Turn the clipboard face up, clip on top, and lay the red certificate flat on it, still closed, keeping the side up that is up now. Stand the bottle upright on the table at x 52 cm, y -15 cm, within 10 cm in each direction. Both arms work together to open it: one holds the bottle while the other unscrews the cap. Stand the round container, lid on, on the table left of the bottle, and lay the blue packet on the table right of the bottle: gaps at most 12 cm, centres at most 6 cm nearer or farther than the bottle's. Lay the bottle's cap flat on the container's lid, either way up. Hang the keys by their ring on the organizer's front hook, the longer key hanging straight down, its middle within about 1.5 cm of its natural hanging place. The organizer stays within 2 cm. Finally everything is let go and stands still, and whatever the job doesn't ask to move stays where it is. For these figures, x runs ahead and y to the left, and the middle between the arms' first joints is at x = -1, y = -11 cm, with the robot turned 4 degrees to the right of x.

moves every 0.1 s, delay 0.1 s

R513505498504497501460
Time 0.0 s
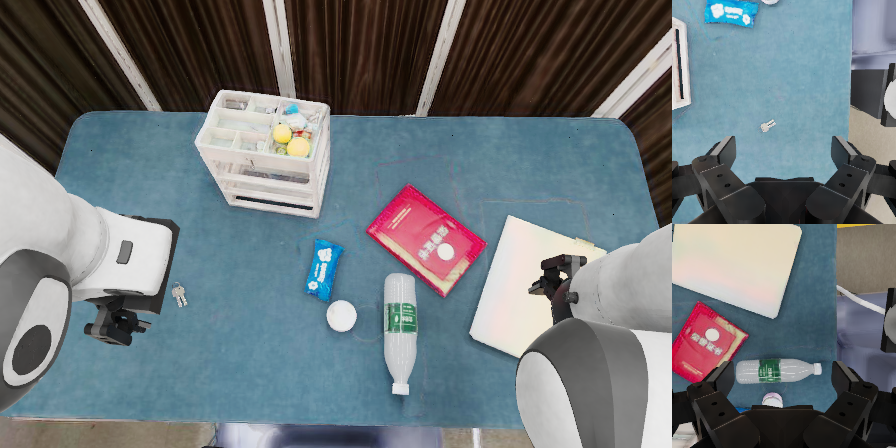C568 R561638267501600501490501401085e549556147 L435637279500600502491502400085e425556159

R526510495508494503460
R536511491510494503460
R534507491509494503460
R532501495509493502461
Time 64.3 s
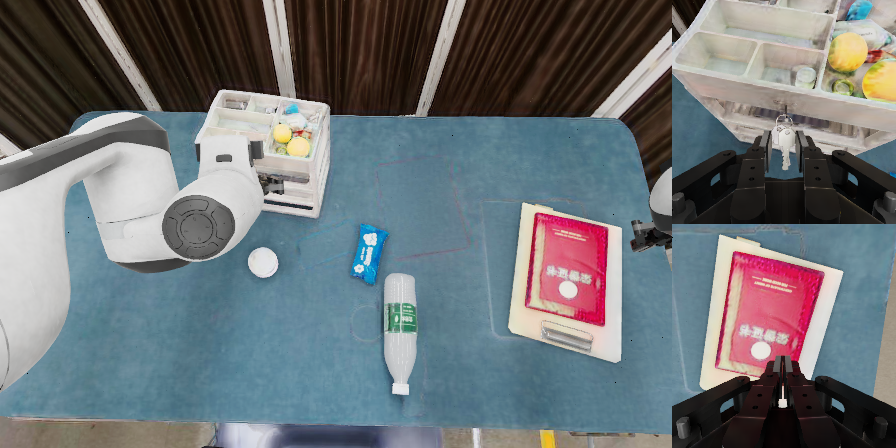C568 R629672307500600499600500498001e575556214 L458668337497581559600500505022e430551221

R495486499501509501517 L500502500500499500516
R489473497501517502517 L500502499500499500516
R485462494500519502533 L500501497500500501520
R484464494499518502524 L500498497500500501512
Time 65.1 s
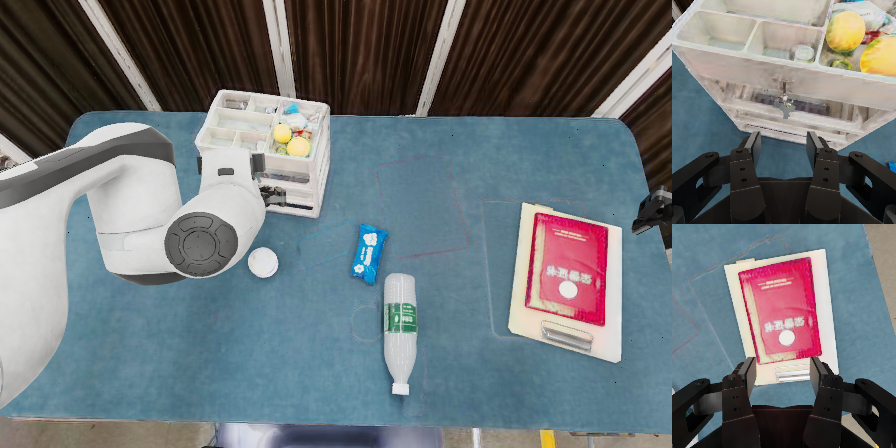C568 R620650304496600502587505452056e565551205 L458669329497581558600501505042e430550216

R479478493500518503525 L500498473494500500500
R477483492500518502517 L500499477490499499500
R472490490500519502511 L499499485487499500500
R481495493500511501500 L499500488489500500500
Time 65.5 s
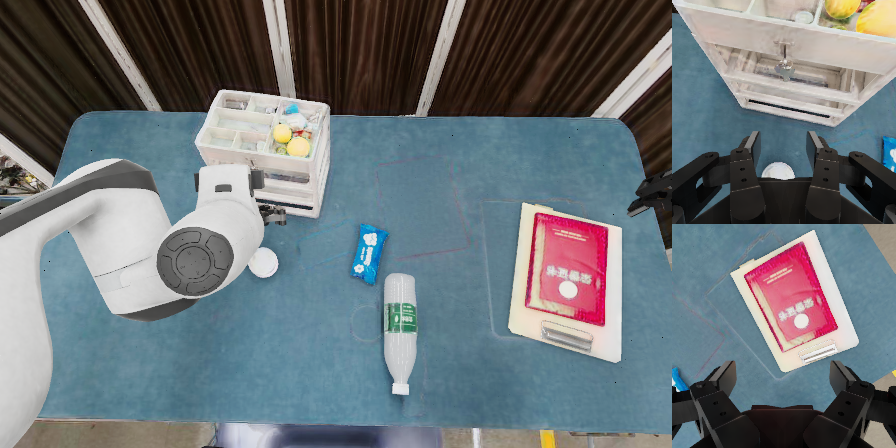C568 R612643302493600503573507432082e559549199 L458669321497586551600501505042e429548209

R481497493500510501500 L501499489486500499500
R477499492500516502500 L500499489483500499500
R465499489500519502500 L500498488481500498500
R463499487500518501500 L502496489482500498500
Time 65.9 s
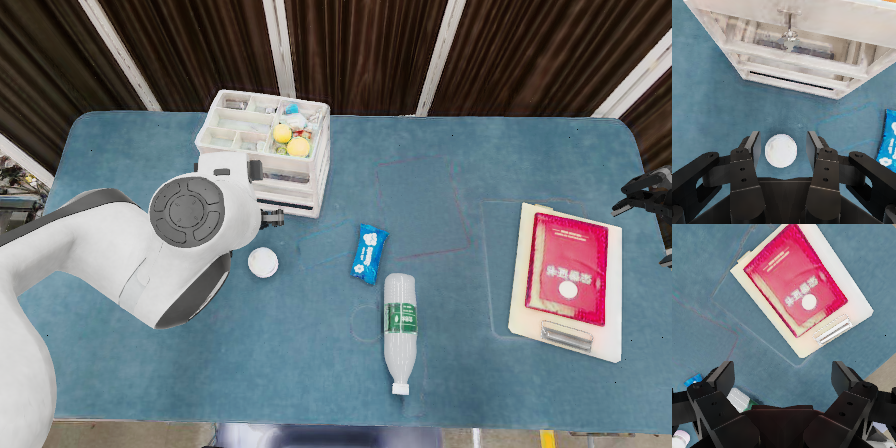C568 R601641298491599505554509416085e552548193 L458669316498596529600501506042e429548207

R466500488500518501500 L500499488482500499500
R467501489500519502500 L500500489481500499500
R466500489501519502500 L501499490481500499500
R465500489501518502500 L501498495489500499500
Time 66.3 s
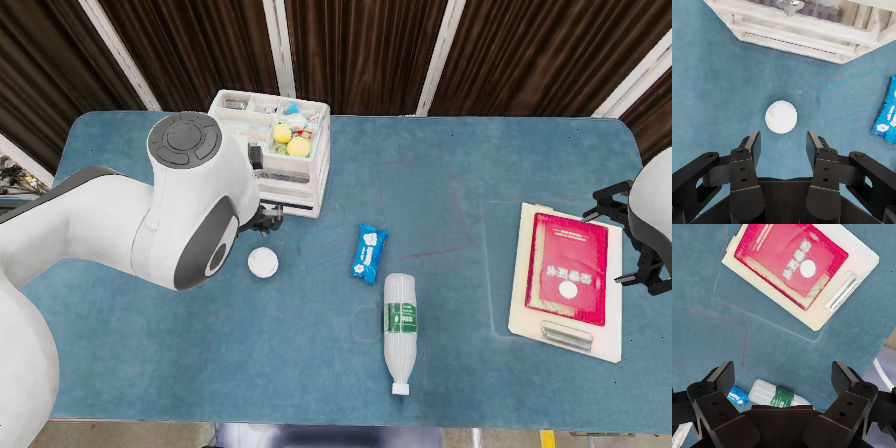C568 R587641294490599507528510405085e542548185 L458669311499600503600501506042e430548209

R466500488500518502500 L501498499497500499500
R467500489500519502500 L501499498
R467500489500519501500 L500500497
R466500488501518501500 L500498499
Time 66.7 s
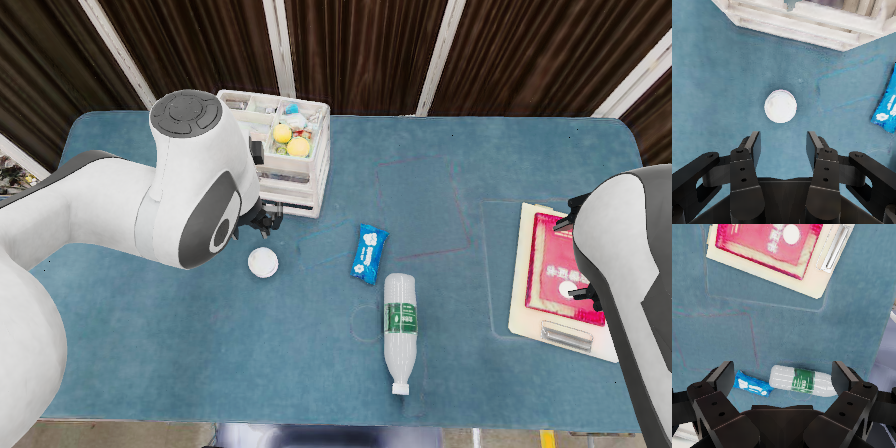C568 R573641289490599510501510401085e534550176 L458669311499600500600501506042e431549211

R465501488500518502500
R466500489500519502500e484509475
R467500489500519502500
R466500488501518501500
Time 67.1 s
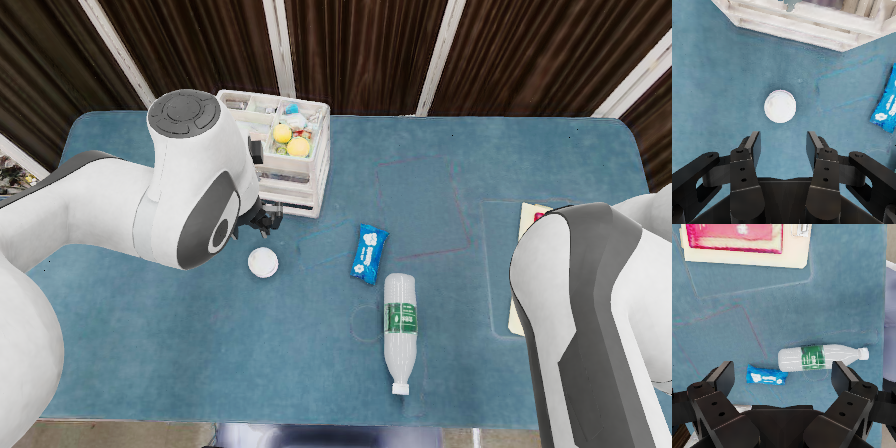C568 R561641285490599512477510403085e526553168 L458669311500600500600500506042e430549211

R466501487501518501500
R467502489500519502500
R468504490500519502500
R474510491500518502500
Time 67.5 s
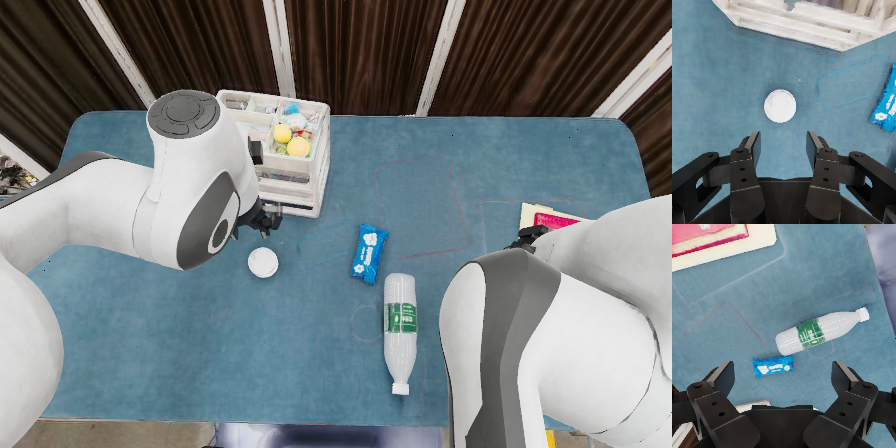C568 R547641281491598516451509414085e519559158 L458668311500600500600500506042e430549211

R477515491500518502500
R482521493500519502500
R485525496500519501500
R488531497501519501500
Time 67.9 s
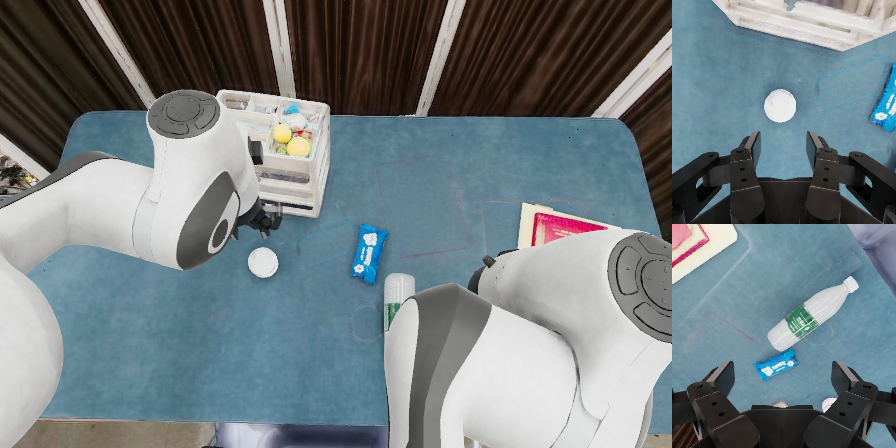C568 R539648278493598517429507430085e514563153 L458668311500600500600500506042e430549211

R490534497501518501500
R491535497500518502500
R490534498500519502500
R491533499500519502500
